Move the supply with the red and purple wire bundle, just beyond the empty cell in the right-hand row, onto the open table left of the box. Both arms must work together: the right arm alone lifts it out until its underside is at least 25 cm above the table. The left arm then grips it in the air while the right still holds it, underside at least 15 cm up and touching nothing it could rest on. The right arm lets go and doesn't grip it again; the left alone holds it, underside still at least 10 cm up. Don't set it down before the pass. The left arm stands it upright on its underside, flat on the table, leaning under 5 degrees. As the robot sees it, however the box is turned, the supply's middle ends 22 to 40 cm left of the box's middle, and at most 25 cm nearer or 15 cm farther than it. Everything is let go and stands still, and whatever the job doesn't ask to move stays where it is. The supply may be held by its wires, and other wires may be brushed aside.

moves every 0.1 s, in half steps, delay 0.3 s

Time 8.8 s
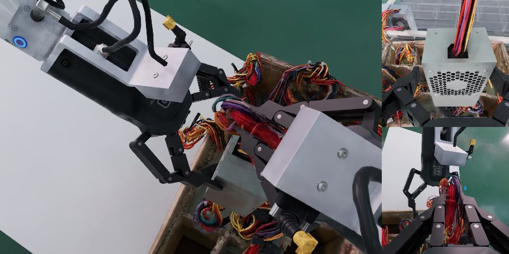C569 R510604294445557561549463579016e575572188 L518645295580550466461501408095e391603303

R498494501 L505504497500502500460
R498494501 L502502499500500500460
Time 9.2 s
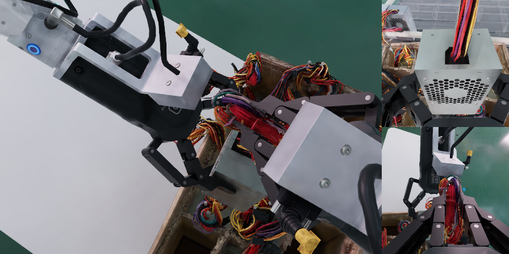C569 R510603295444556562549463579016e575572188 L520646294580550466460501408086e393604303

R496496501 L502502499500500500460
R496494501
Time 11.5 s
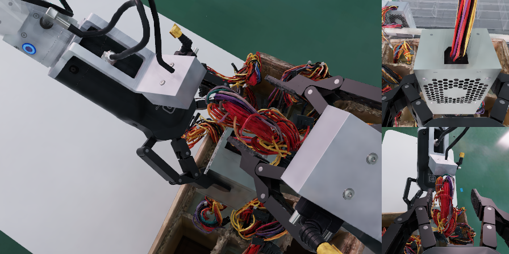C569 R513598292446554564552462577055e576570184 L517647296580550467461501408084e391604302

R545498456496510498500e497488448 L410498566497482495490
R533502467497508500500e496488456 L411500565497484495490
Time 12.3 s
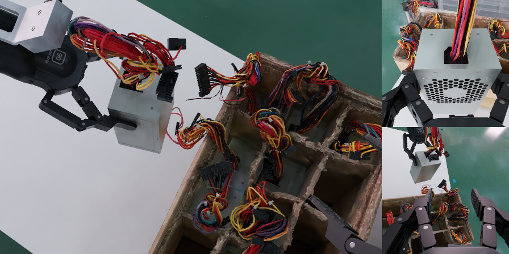C569 R528591278453554570560461570055e576568168 L485653318588545484481500402084e370603290

R504520495e494484487 L454578532498472497490
R504514495 L461586525498474497490
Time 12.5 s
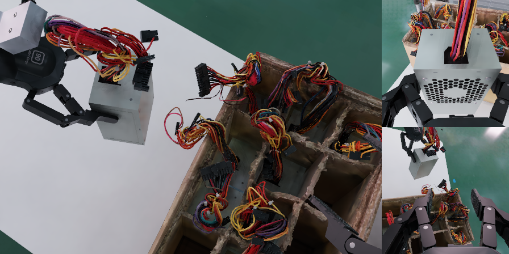C569 R528591278453554570560461570055e576568168 L477659324590544491490500401084e365603286

R503514493 L473590517498474497490
R503518493 L484594512498474497490
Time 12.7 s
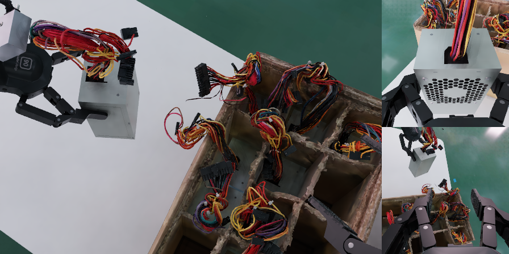C569 R528592278453554570560461570055e576567167 L471667328590543499499500400084e362604283

R503518493 L494594502497476495490
R503520493 L502594499497478495490
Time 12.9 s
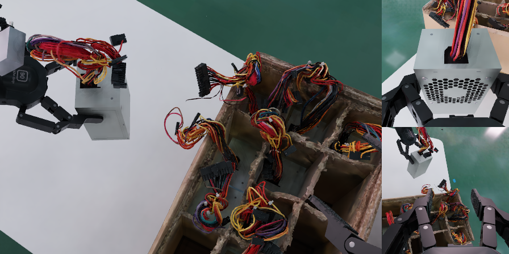C569 R528591279453554570560461570055e575566166 L466680331590543510511501401084e359606279

R503520493 L505594497498478497490
R503520493e495490493 L503596498498478497490
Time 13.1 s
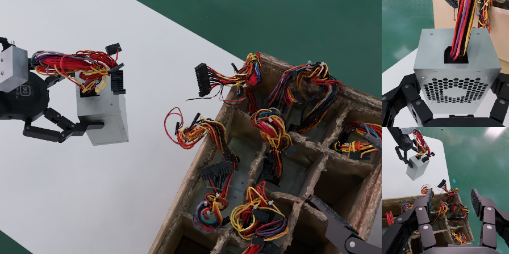C569 R528591279453554570560461570055e575566166 L465688332589543516518500402084e358609276

R503520493e495488493 L507584495498480497490
R503516493 L508574497499484496490
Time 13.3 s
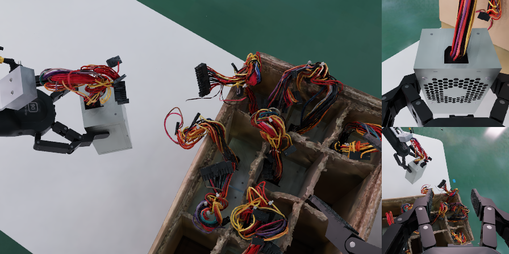C569 R528591279453554570560461570055e575566166 L465699332588542523525500403084e359616273

R503516493 L507552500499486496490
R503518493 L509540499499490496490
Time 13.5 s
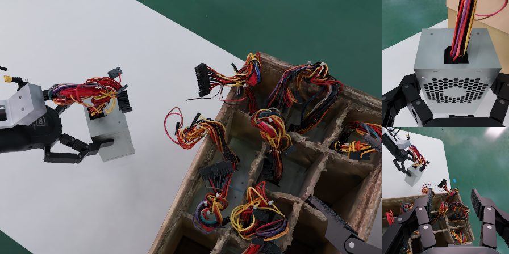C569 R528591278453554570560461570055e575565165 L464710332585543529533500406084e360624269

R503520493 L512522496501496494490
R503520493 L510516497
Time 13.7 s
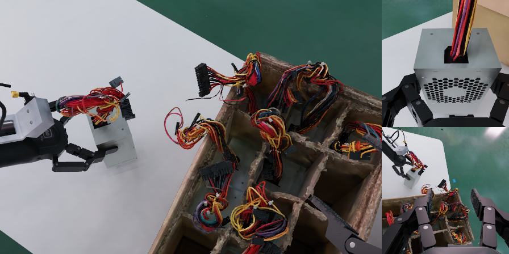C569 R528591278453554570560461570055e575564165 L464718332583543534538499408084e363631265

R503520493 L514504495
R503520493 L514502492
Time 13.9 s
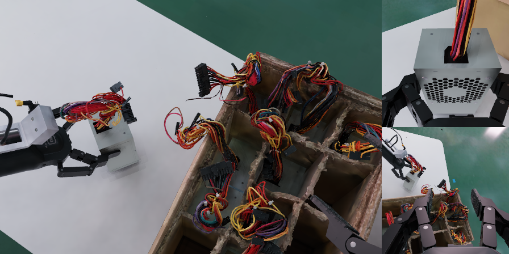C569 R528591279453554570560461570055e575564165 L464723332582543537542499409084e365635263

R503520493 L511500492
R503520493 L510502490
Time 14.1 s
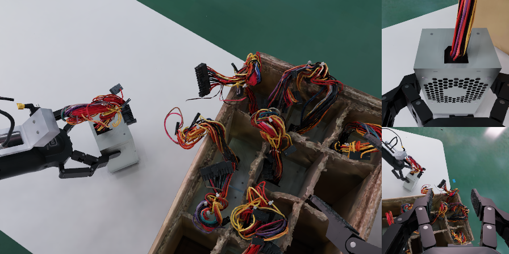C569 R528591279453554570560461570055e575564165 L463726333582543538543499410084e367638262

R502516496 L507502490
R500510497 L506502488
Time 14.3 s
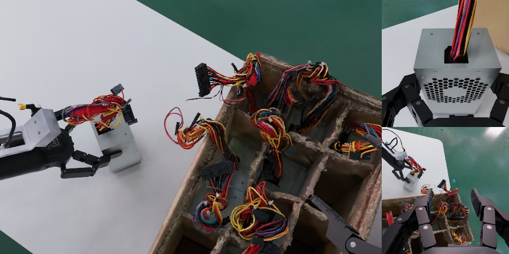C569 R528591278453554570560461570055e575564165 L464726333582542538543499409084e368639262

R500506497 L506502488
R500506497 L505502489
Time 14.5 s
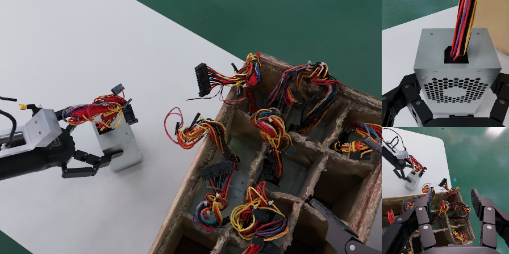C569 R528592278453555569560462570055e575564165 L464726333583541538542499409084e369640263

R500504500 L504502488
R500504500 L504502488
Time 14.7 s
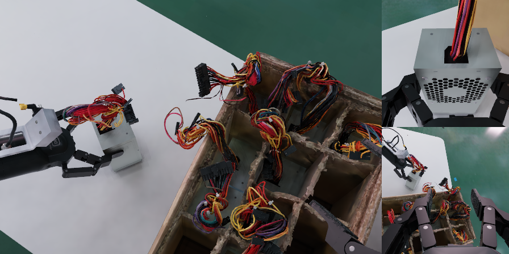C569 R528593278453555569560462571055e575565165 L465726333583541538542499409084e369640263

R502504499 L504502488
R502504499 L504502488
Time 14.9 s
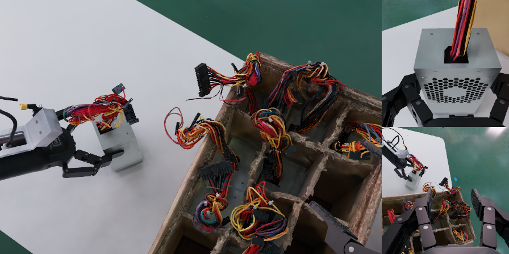C569 R528593278453555569560462571055e575565165 L465726333583541538542499409084e370640263

R502504499 L504502488
R502504499 L504502488
R502504499 L503502490
L501502494
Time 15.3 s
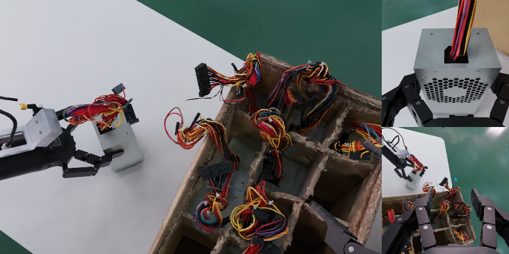C569 R528593278453555569560462571055e575565165 L465726333583541538542499409084e370640263

L502502496
hold
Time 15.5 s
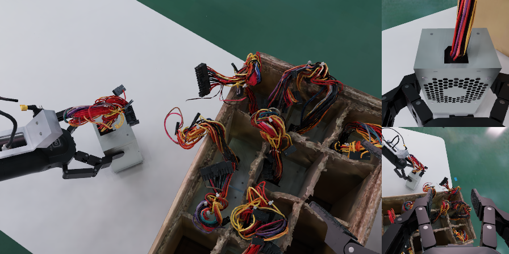C569 R528593278453555569560462571055e575565165 L465726332583541538542499409084e370640263

hold
L499502498500500500514
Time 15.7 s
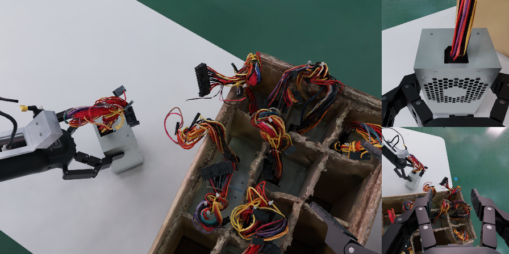C569 R528593278453555569560462571055e575565165 L465726332583541537541499409084e370640263

L499502498500500500513
L500502500500500500512
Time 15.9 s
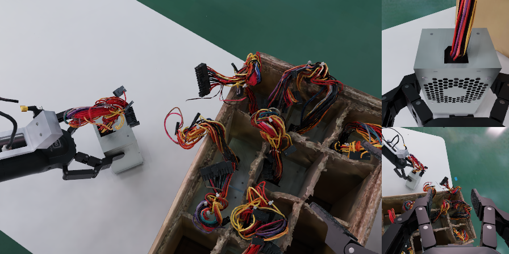C569 R528593278453555569560462571055e575565165 L465726332583541537541499409084e370640263

L495502503501498502505
L496502505
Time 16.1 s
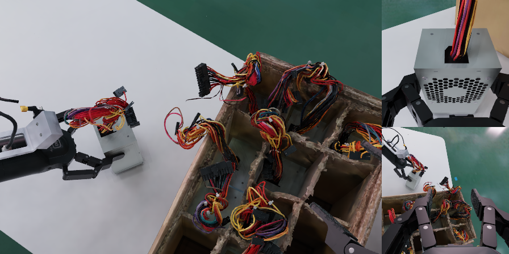C569 R528593278453555569560462571055e575565165 L466726332584541537541498409087e370640263

L494500509
L494500509
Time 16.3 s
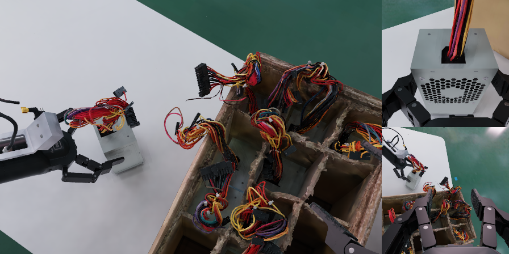C569 R528593278453555569560462571055e575565165 L466726331584540537541498409095e370640262

L480488502
L465476495
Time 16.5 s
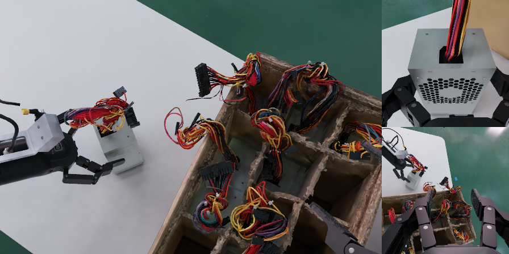C569 R528593278453555569560462571055e575565165 L466726331584540537541498409095e369640262

L443458489
L430446484
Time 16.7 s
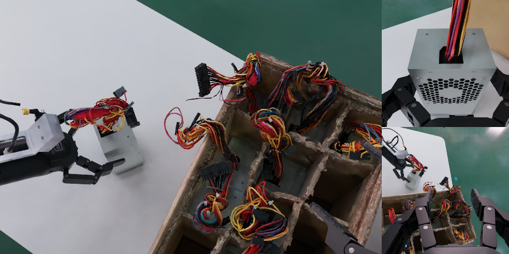C569 R528593278453555569560462571055e575565165 L466726330584540537541498409095e369640262

L431448485
L442452487
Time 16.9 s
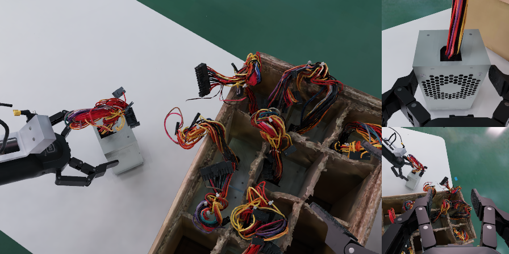C569 R528593278453555569560462571055e575565165 L462723328584540537541498409095e365637260

L458464493
L469474498
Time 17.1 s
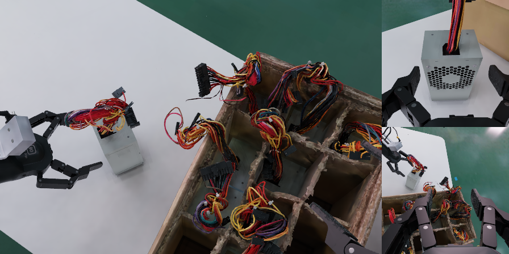C569 R528593278453555569560462571055e575565165 L455718326583541537541498409095e359631258

L484486502
L492494506
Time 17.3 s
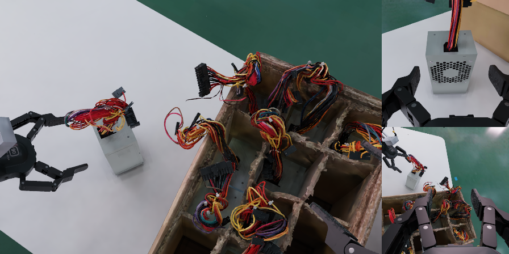C569 R528593278453555569560462571055e575565165 L451714324583541537541498409095e356626257

L496498508
L495498511
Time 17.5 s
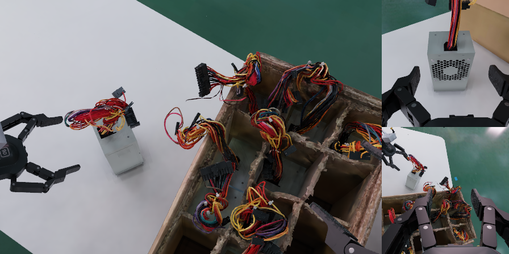C569 R528593278453555569560462571055e575565165 L448712323583541537541498409095e354624256

L495498511
L494500509
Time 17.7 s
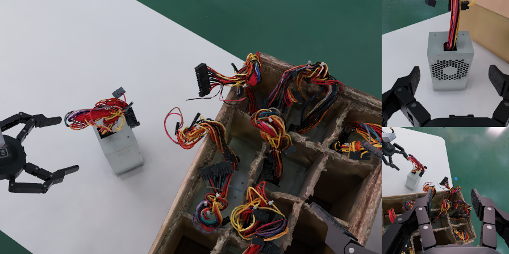C569 R528593278453555569560462571055e575565165 L448711323583541537541498409095e354624256

L494500509
L496500508
L496500508
L496500508
L496500508
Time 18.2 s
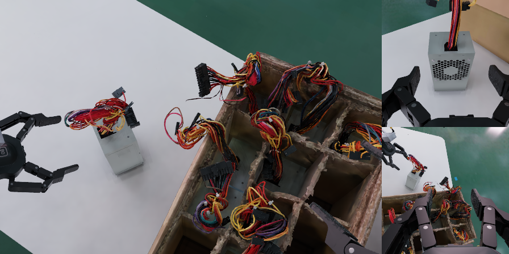C569 R528593278453555569560462571055e575565165 L448711323583541537542499409095e354624256

L495500506
L496500505
L496500505
L497498507
L497498507
L497500507
L495500506
L495500506
L495500506
L495500506
L496500505
L497500507
L497500507
L496500505
L496500505
L496500505
L496500505
L496500505
L496500505
L496500505
L498500504
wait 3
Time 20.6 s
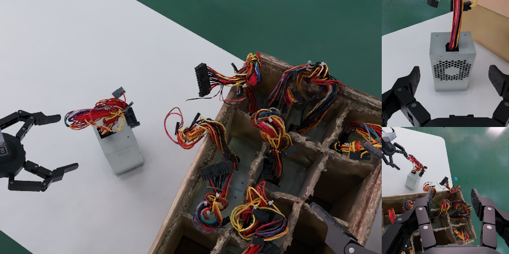C569 R528593278453555569560462571055e575565165 L448711324583541538542499409095e354624257

hold
hold
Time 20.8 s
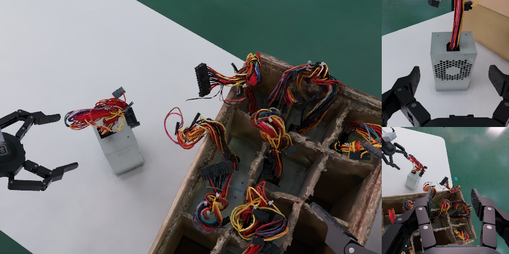C569 R528593278453555569560462571055e575565165 L448711324583541538542499409095e354623257

done
